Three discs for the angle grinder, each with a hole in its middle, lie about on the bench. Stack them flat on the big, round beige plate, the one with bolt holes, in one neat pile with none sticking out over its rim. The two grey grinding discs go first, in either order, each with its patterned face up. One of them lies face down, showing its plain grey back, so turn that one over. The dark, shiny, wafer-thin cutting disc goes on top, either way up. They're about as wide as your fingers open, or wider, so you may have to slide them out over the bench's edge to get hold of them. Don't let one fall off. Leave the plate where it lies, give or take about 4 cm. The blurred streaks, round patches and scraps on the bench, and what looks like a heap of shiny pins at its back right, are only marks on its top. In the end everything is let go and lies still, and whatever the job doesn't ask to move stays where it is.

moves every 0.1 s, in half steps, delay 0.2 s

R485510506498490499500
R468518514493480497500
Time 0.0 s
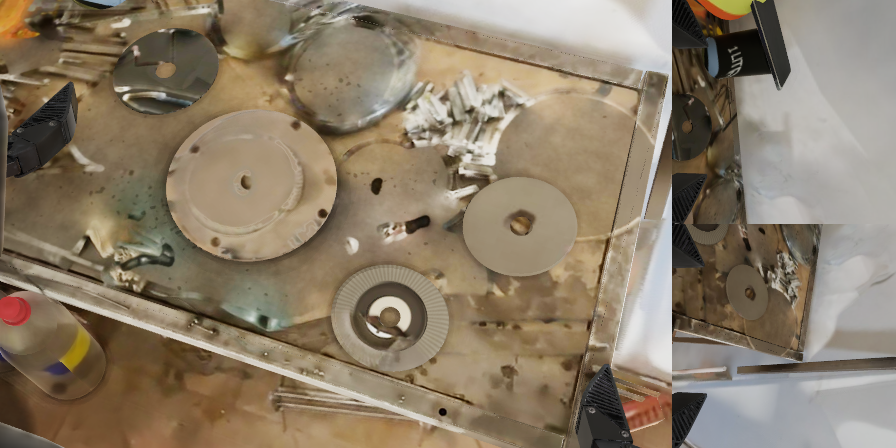C565 R556639290505559581600500493103e506596168 L431639360543528586589502455104e369612226

R436538525486460495500e604468490
R412552535483444490500e645468505
R396564537479436489500
R388564541479434491500
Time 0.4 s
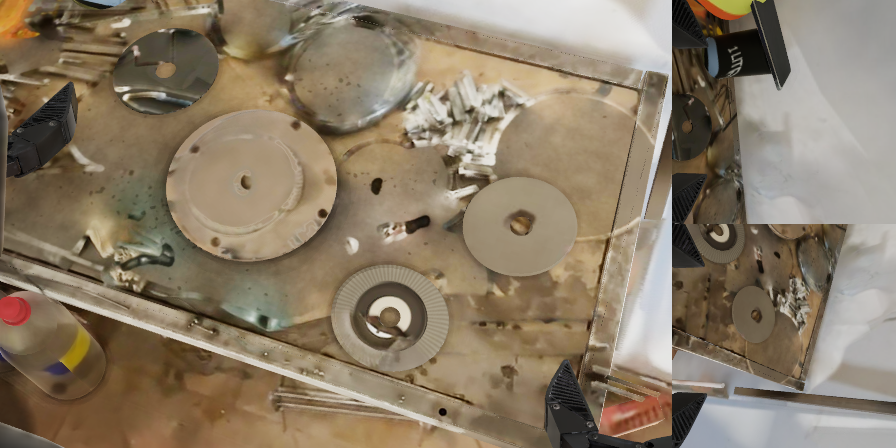C565 R547643294492564577599496514103e520594169 L431639360543528586589502455104e369612226

R391558544479434491500
R396558545479434491500
R404552545483438490500
R417546542487448489500
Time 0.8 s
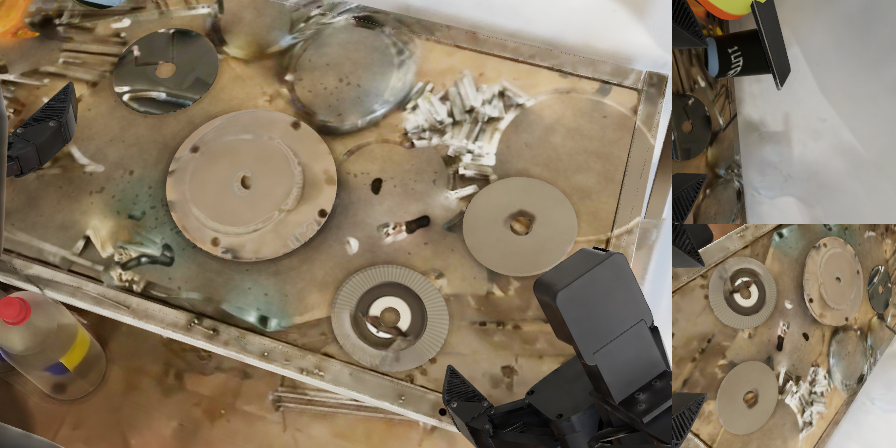C565 R525657301465576555581496558103e552593183 L431639360543528586589502455104e369612226

R454524529494470493500
R458520530497474495500
R443532530492470494500
R448522531495474495500
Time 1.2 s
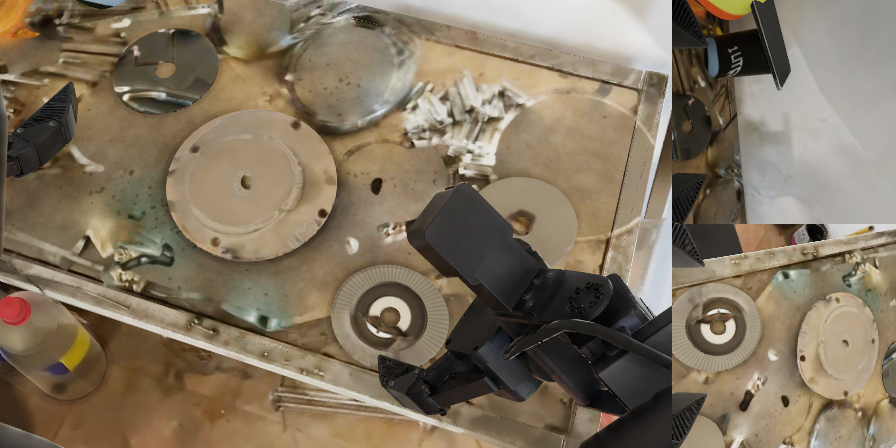C565 R510666307455582535559498581103e569595210 L431639360543528586589502455104e369612226

R463512525498482499500
R485506514500492498500
R496500507
R499500502
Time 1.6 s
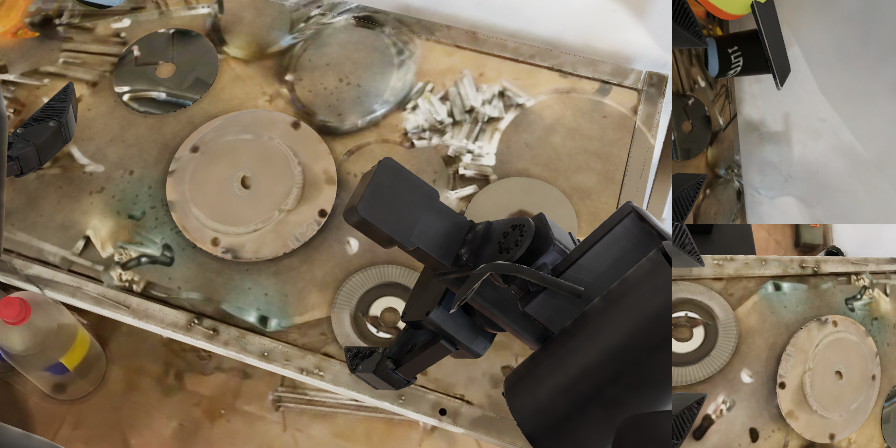C565 R502671311453585524546500589103e568602223 L431639360543528586589502455104e369612226

hold
hold
hold
hold
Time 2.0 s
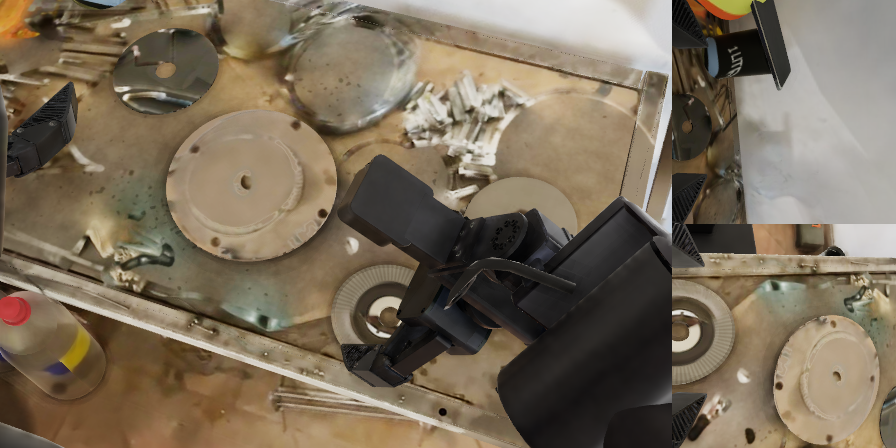C565 R501671312453585524545500589103e568603224 L431639360543528586589502455104e369612226

hold
R500504500
R500508500
R500512500
R498514499
R498514499
R498514499
R500512498
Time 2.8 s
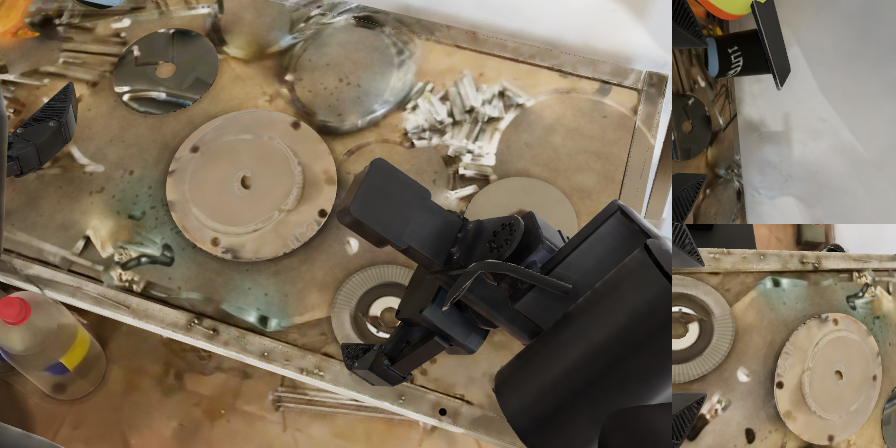C565 R501672312453585525545499589103e568603224 L431639360543528586589502455104e369612226

R500512498
R499514496
R499516496
R499512496
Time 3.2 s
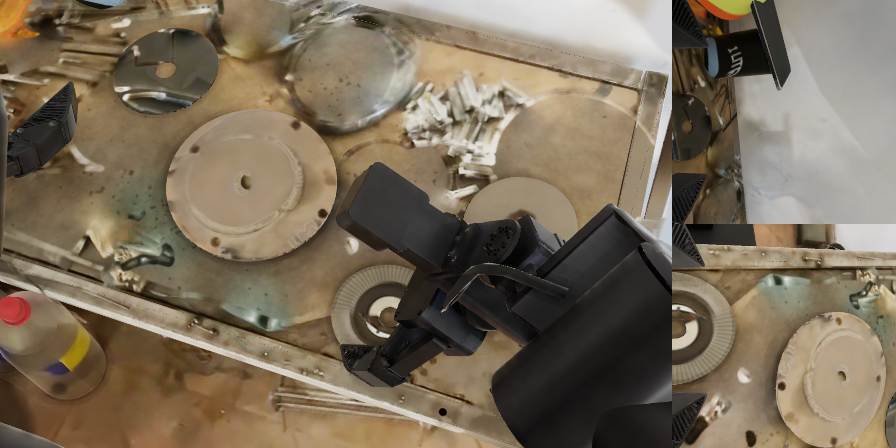C565 R501674313453585525545499589103e567604224 L431639360543528586589502455104e369612226

R501512496
R501514496
R501516496
R499512496
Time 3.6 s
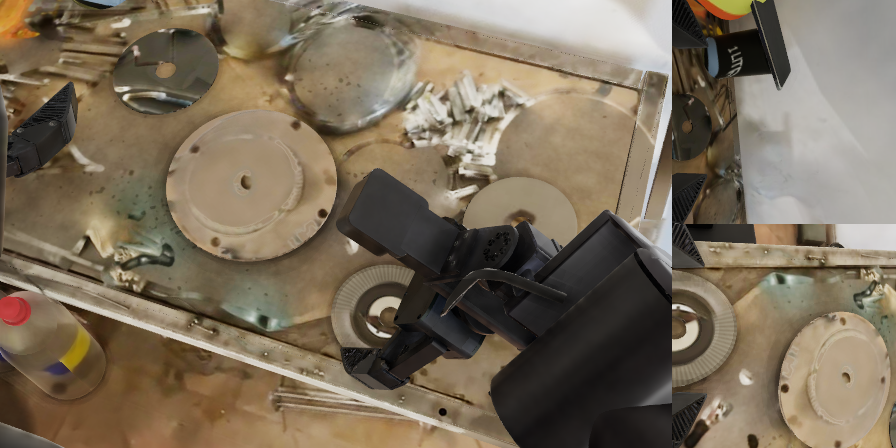C565 R501676313453585525545499589103e567604224 L431639360543528586589502455104e369612226

R500512498
R500514498
R499514496
R500500500500500500500
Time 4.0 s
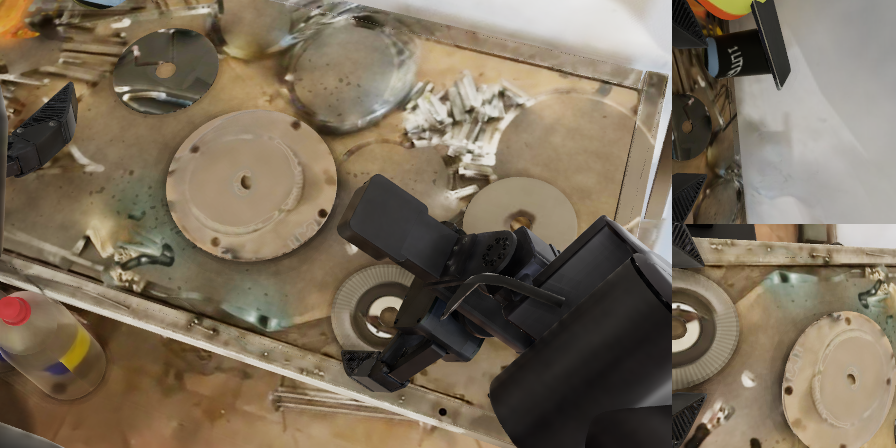C565 R501678313453585525545499589103e566605223 L431639360543528586589502455104e369612226

R500500500
hold
hold
hold
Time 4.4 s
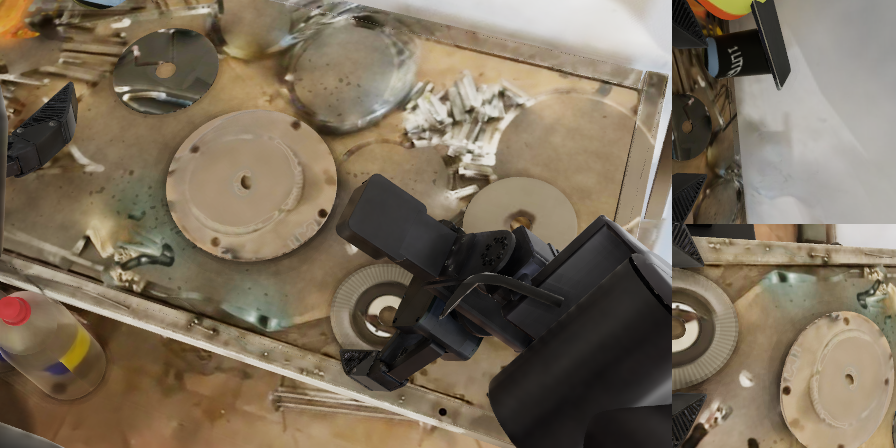C565 R500678313453585525545499589103e566605224 L431639360543528586589502455104e369612226

R500500500500500500484
R500500500500500500484
R502500500500500500486
R504504499500500500489
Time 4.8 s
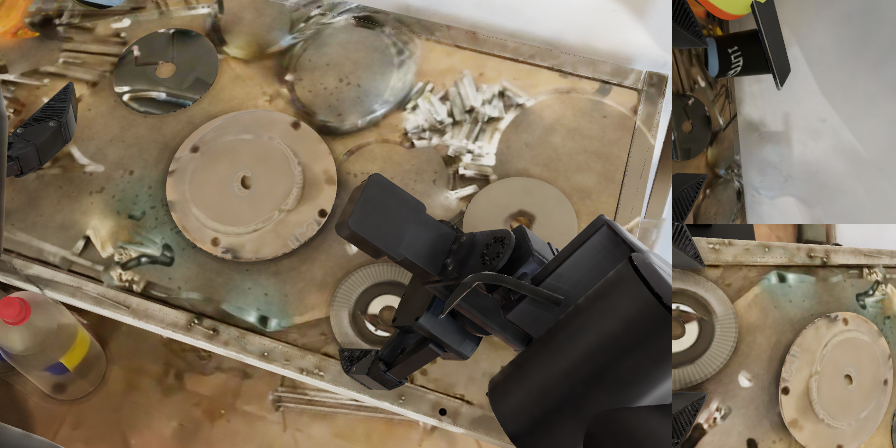C565 R500677313452584525545499590099e566605224 L431639360543528586589502455104e369612226

R504500499500502500489
R505498497498502499490
R503482497
R503468495500500500492
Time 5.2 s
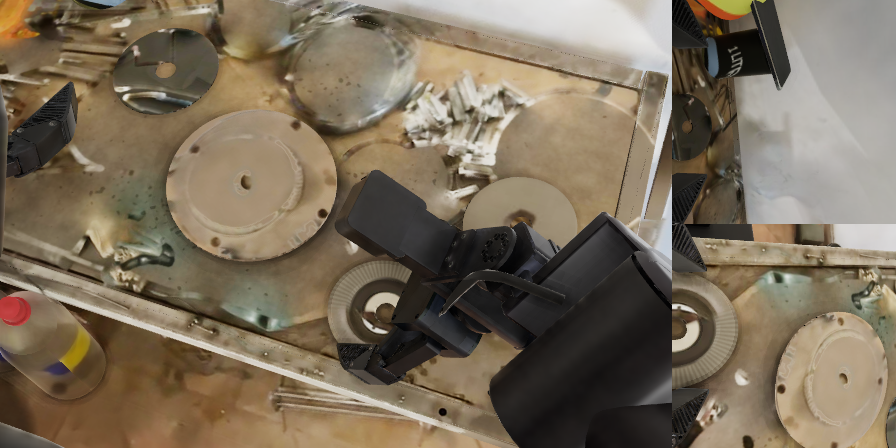C565 R500677313452584525545498589097e567605224 L431639360543528586589502455104e369612226

R500462500502500500495
R500500500
R500500500
R501498498
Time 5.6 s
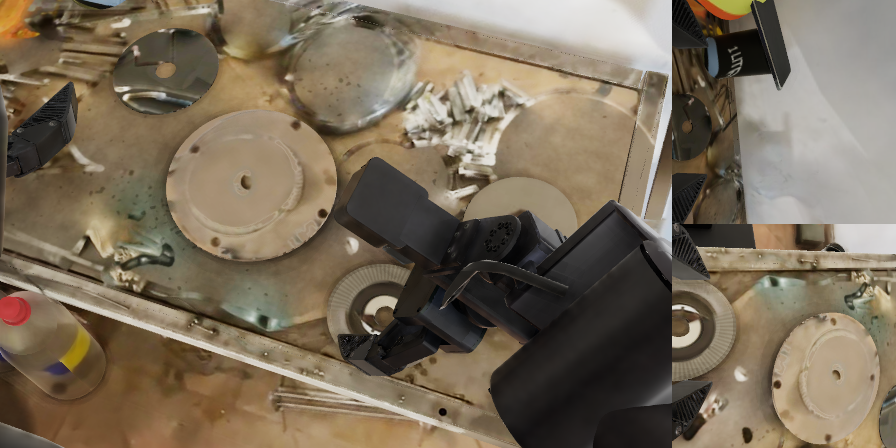C565 R500672313453585525545498589088e567604224 L431639360543528586589502455104e369612226

R501496498
hold
hold
R501502496498498500500
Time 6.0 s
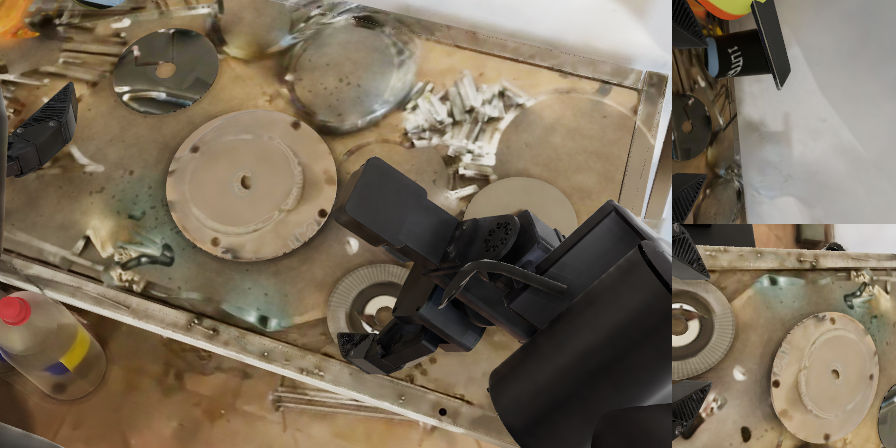C565 R500672313453585526545498589088e567604224 L431639360543528586589502455104e369612226

R501504494498494500500
R501510494498488500510
R500514492498484500510
R501516494498486499512
R501516496498488499508
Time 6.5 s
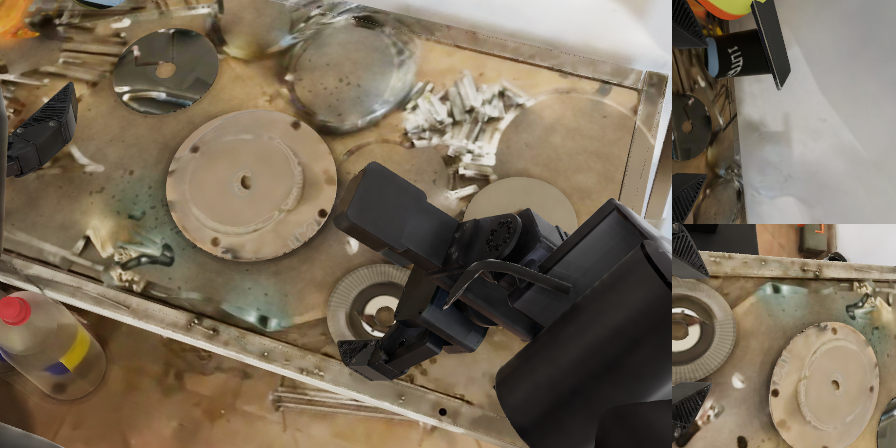C565 R500673312451584522539500592092e568603224 L431639360543528586589502455104e369612226

R500516500500494500500
R500518502
R500516498
R497512497
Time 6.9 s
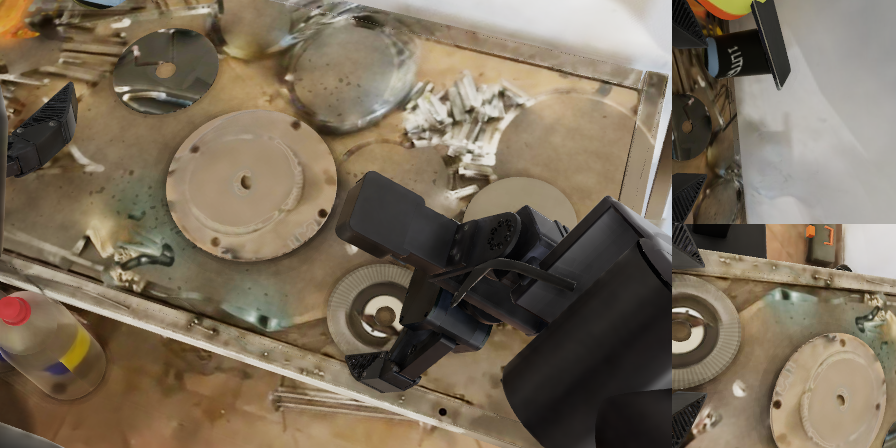C565 R500676311450585518534500594102e568603226 L431639360543528586589502455104e369612226

R498506499
hold
hold
hold
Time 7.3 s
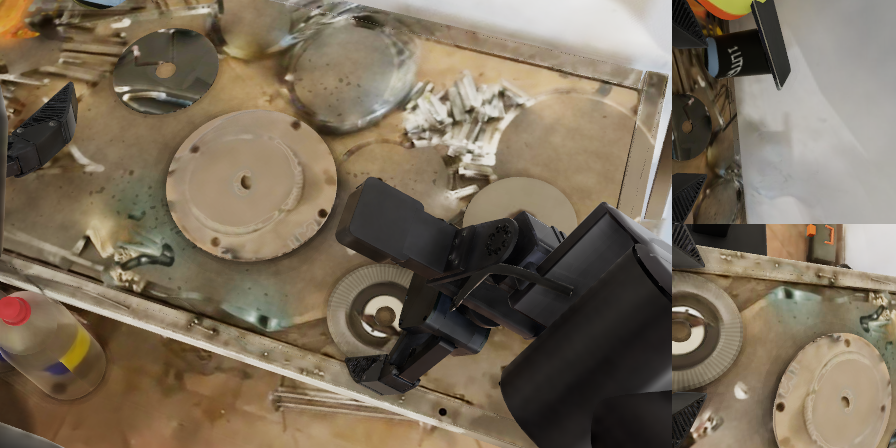C565 R500678311450585518534500594103e568604226 L431639360543528586589502455104e369612226

R500504500
R500504500
R500502500498498500485
R500500500500498500485
R502502500500500500487
R502502500500500500488
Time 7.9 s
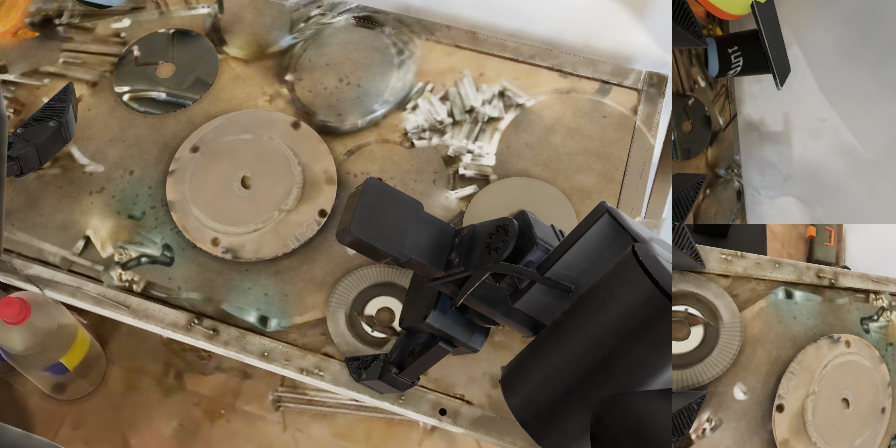C565 R500678311450585517533500594101e568604226 L431639360543528586589502455104e369612226

R502502500500502500488
hold
hold
hold
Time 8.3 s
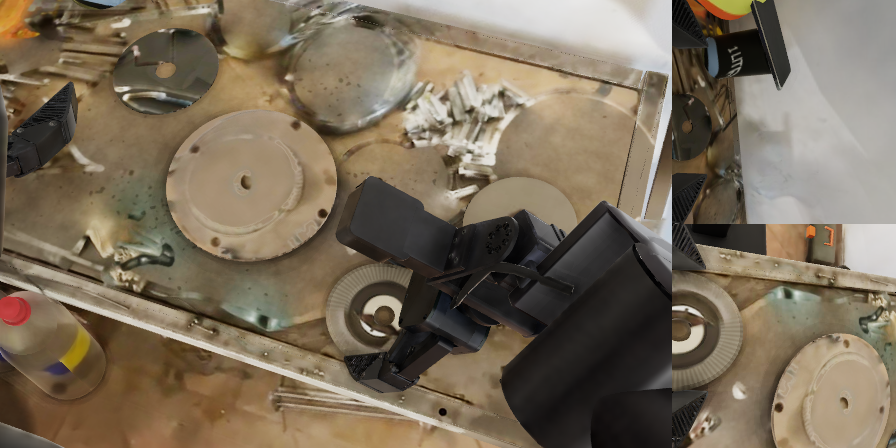C565 R500678311450585518533500594100e568604226 L431639360543528586589502455104e369612226

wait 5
R501496498
R501488498
R502474500
R500462502
R501460504
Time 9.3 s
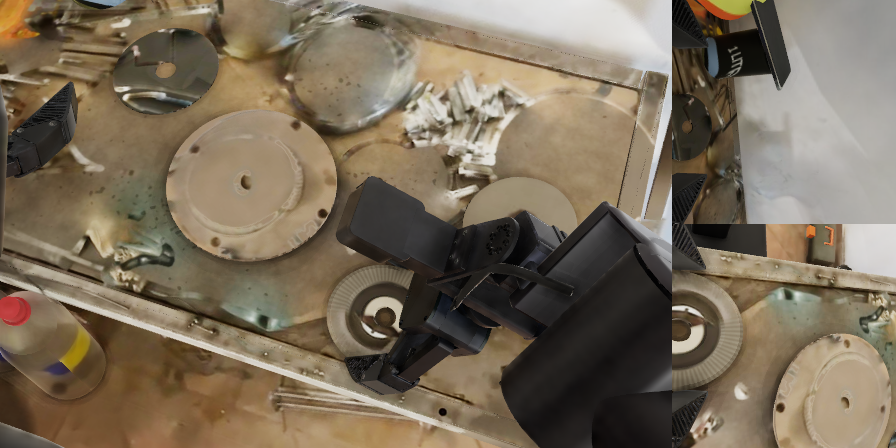C565 R500677311450585517534501594100e568603226 L431639360543528586589502455104e369612226

R501462506
R501476506
R501488506
R500496502
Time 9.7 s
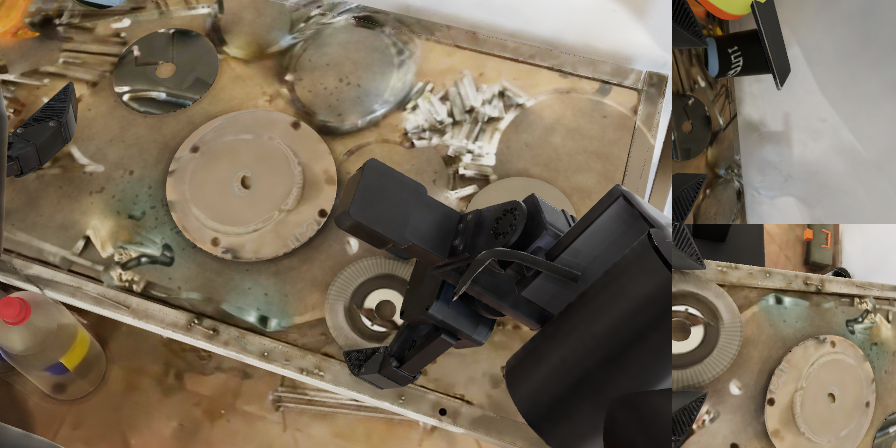C565 R500671311450585517534501594100e569602226 L431639360543528586589502455104e369612226

R500496502
R500496502
hold
hold
hold
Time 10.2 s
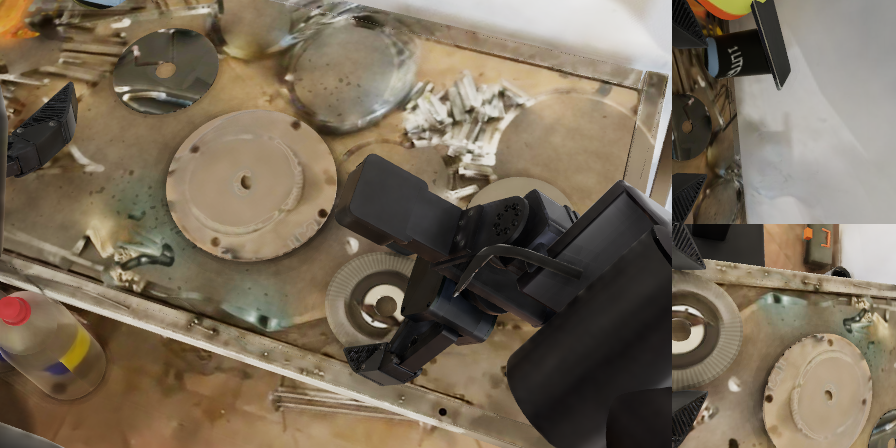C565 R500670311450585518534500594100e569602226 L431639360543528586589502455104e369612226

hold
R492498510500510500490
R486498520500520502490
R467496534503540505490
R460496547503558505490
R444492550504564509490
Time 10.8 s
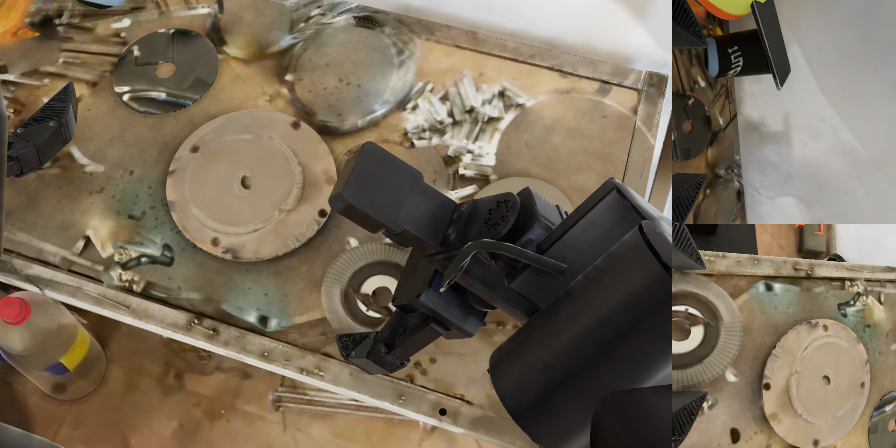C565 R499670315453585525545499589100e565606227 L431639360543528586589502455104e369612226

R442490557504568509490
R436492560500568508490
R430498568509566512490
R453502536502540508490
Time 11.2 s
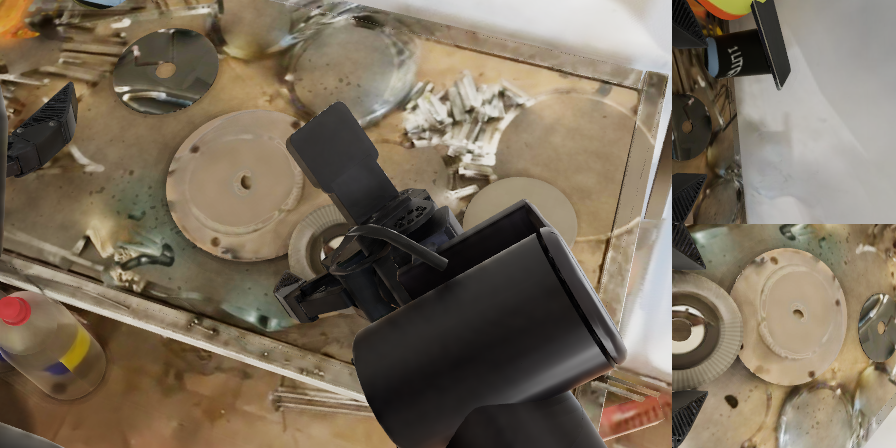C565 R492669327469582548582498557100e542625228 L431639360543528586589502455104e369612226

R470504495486510503490e346516508
R473508527496524499490e353506512
R456502521496520501490e372504514
R449500504497508507490e426498507
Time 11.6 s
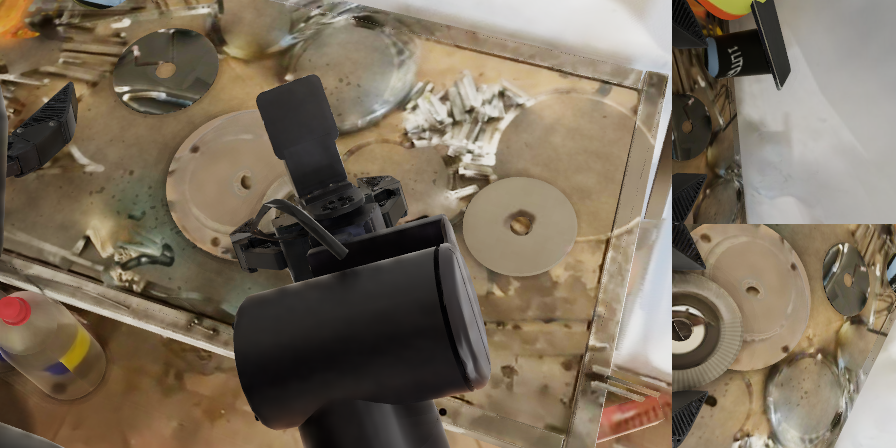C565 R488669336481579558594498533100e516633229 L431639360543528586589502455104e369612226

R479504497
R500504498
hold
hold
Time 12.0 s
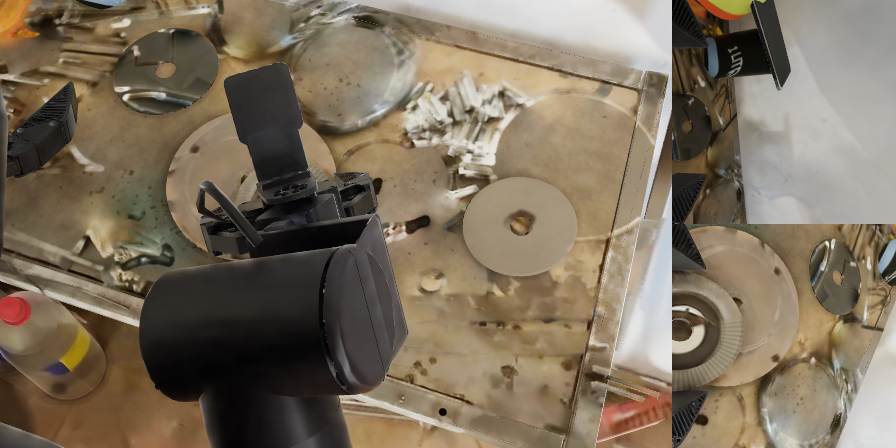C565 R482669338483580558596500528100e502633230 L431639360543528586589502455104e369612226

hold
R493502506502502500490
R487500515506504501490
R476500530507512503490
R471500542507520503490
R477500549500522498490
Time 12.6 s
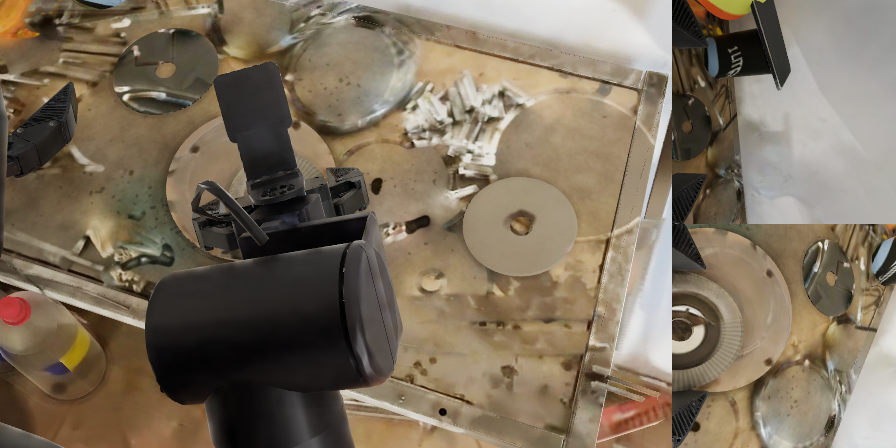C565 R479669340484578560597500525100e502633231 L431639360543528586589502455104e369612226

R478506546493522497490
R487514540487520497490e539494585
R493520530483516496490e536490584
R505520519485512495490e528490565
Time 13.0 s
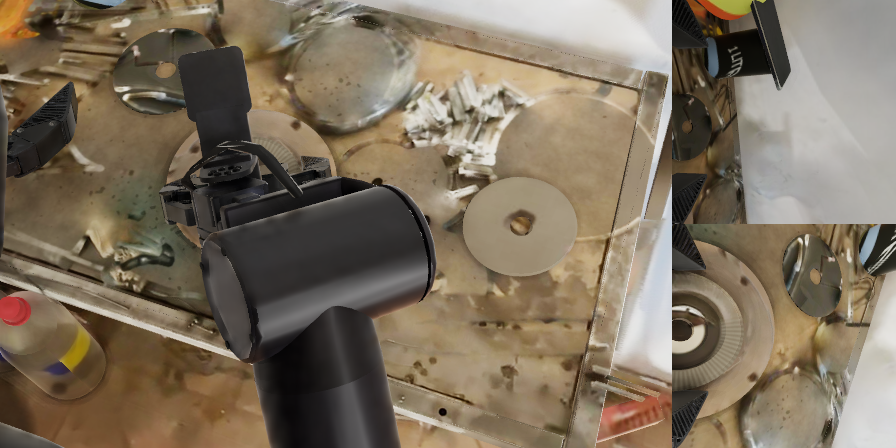C565 R472671346490578561599501515100e506633238 L431639360543528586589502455104e369612226

R510516516491506496490
R504508507
hold
hold
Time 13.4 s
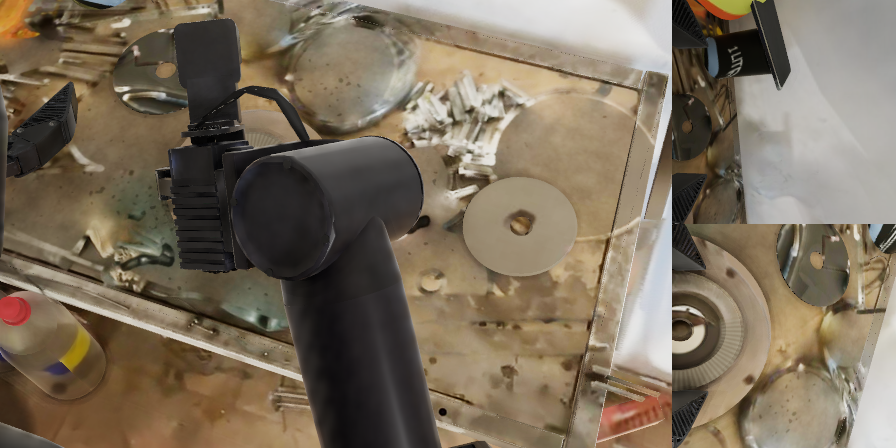C565 R472674350495584555600500508100e510632248 L431639360543528586589502455104e369612226

hold
R498500500500500500514
hold
hold
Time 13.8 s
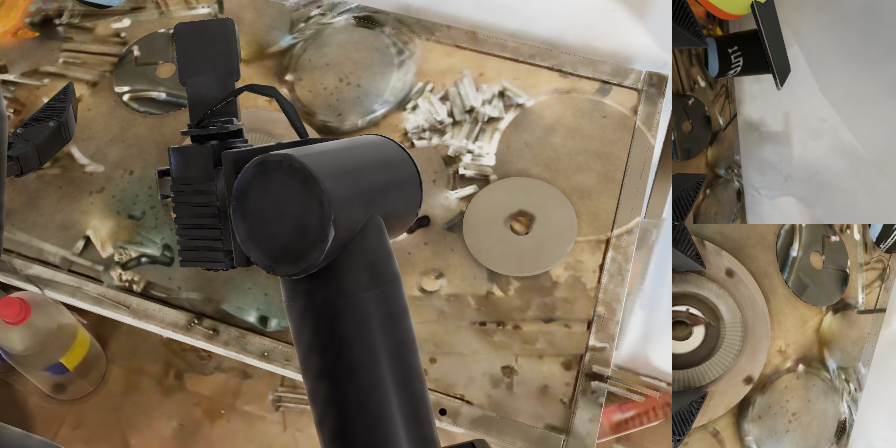C565 R472674350495584555600500508100e509632248 L431639360543528586589502455104e369612226

hold
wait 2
R500494500
R500490500
R502476501
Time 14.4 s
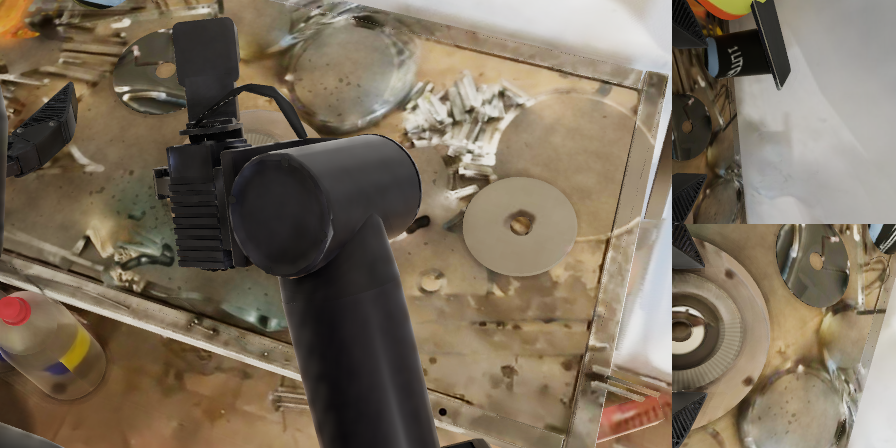C565 R472674349495584555600500508102e510632249 L431639360543528586589502455104e369612226

R507464503e518494523
R532460505498506500492e520494524
R558466503494512499492
R591480503490520500475
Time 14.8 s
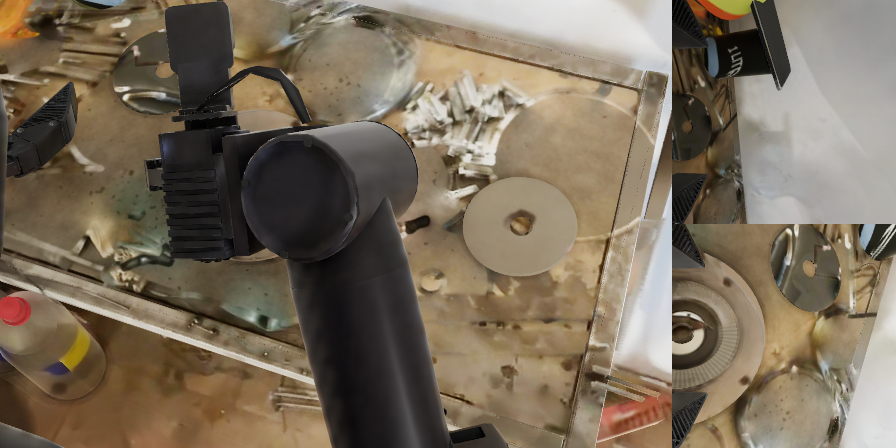C565 R472668349495584554600501508102e511631251 L431639360543528586589502455104e369612226

R610490503488526503479
R623496500488528501468e589484510
R623496500486528501477e671458511
R635498499485526495468
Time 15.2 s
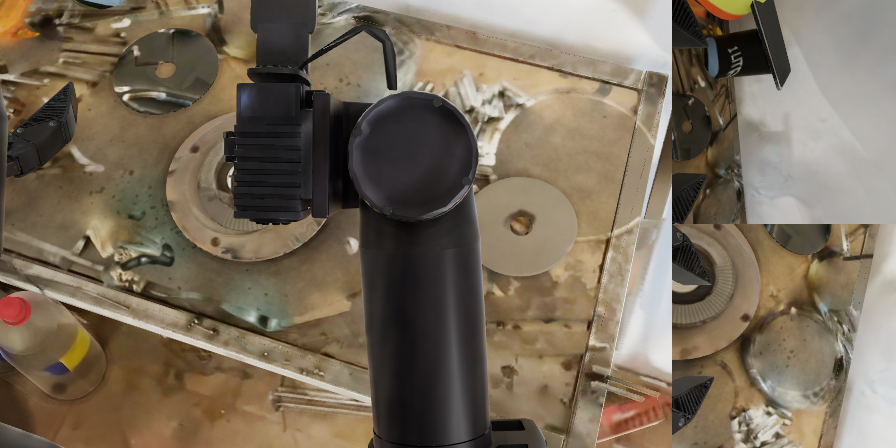C565 R490664349500588548600503493077e517629254 L431639360543528586589502455104e369612226

R636496501486526495478
R627498499489526496469
R623500498489524498478e574452499
R611506499490522500485e563456497
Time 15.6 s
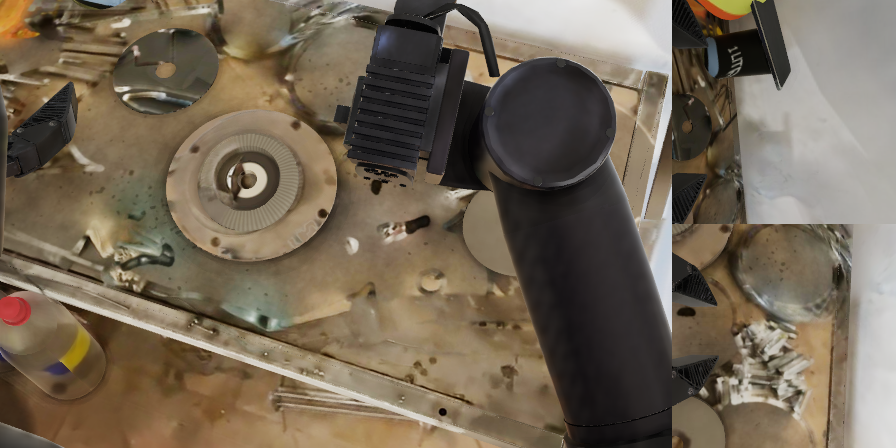C565 R515664348508592537596503473042e544620256 L431639360543528586589502455104e369612226

R605512500491520498494
R586518498492514500500
R580520498492514500500e539464499
R560514500496510499500e537464500
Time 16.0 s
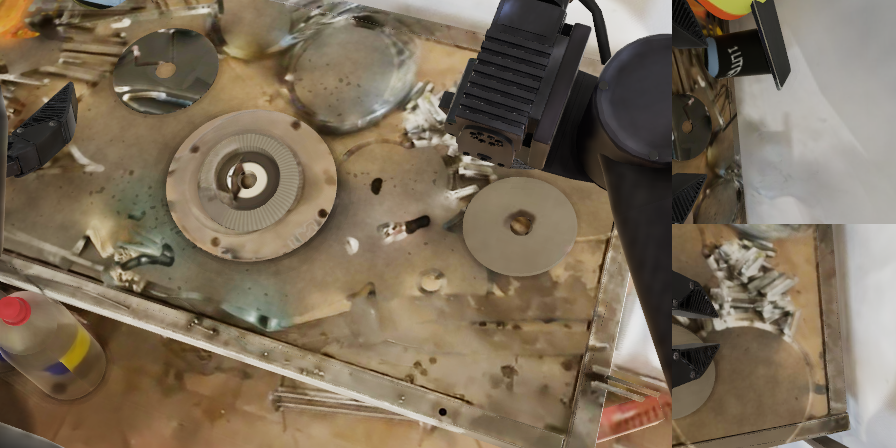C565 R538666348512595528591500459023e556612255 L431639360543528586589502455104e369612226

R543508500498506499500
R518504498
R508502498
hold
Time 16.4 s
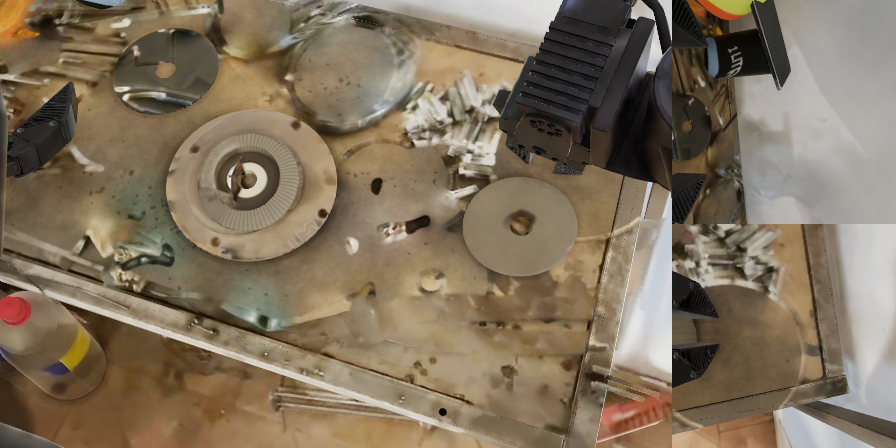C565 R546668348514596525589499454023e560608255 L431639360543528586589502455104e369612226

hold
R502504500
R504508501
R504512499
R502514500e513486501
